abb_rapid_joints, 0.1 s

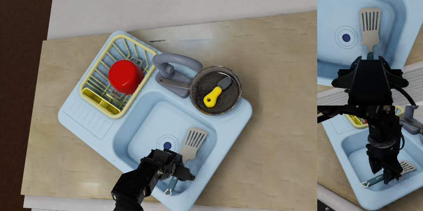R joints -16 -17 48 1 58 2, 190 -55 73, 1 -1 -100, -31 -95 0, 35. Camera 150 -249 799, 24 32 -92, 8 -95 -31
MoveAbsJ [-15.8,-17.3,47.7,1.2,57.5,2.0], vmax, fine, tool0;
g_MoveTo 34.7;

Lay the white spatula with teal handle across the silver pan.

MoveAbsJ [-16.2,-15.7,48.0,1.3,56.4,2.2], vmax, fine, tool0;
g_MoveTo 34.2;
